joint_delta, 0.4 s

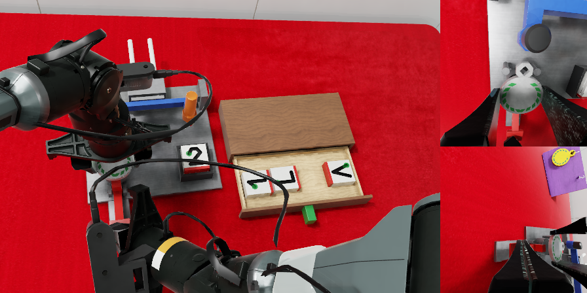R joints 69 108 -39 39 -29 -85, 215 44 53, 54 56 -63, 72 7 69, 0. L joints -38 117 -82 -3 56 -43, 324 45 56, 6 1 -100, 11 -99 0, 55. Camera 4 4 690, 46 -17 -87, -11 -99 13

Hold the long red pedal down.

R508528499503490495500 L498502500506496503486
